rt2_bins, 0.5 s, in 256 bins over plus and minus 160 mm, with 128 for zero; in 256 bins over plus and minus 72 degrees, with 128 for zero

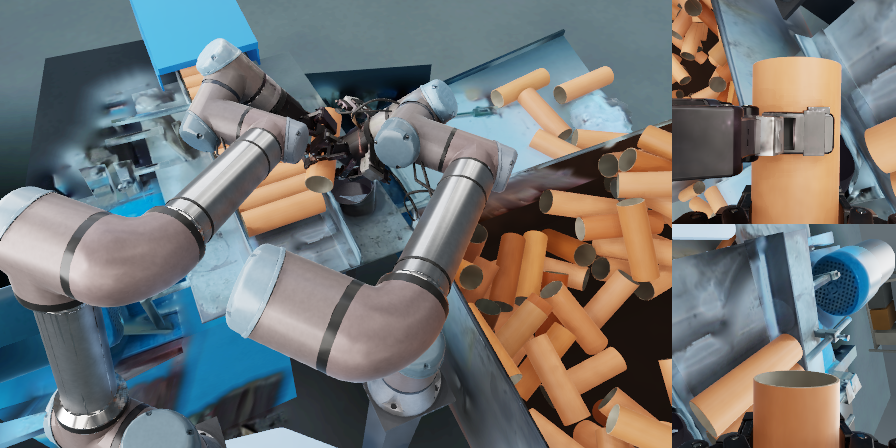R 395 -208 427, 34 62 -71, 33 62 71, 57. L 440 -244 426, -30 -57 -76, 36 67 -65, 57. Camera -317 56 1390, 50 -21 -84, -39 -92 0

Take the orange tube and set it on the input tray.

0 128 128 128 128 128 128 0 128 128 128 128 128 128 205
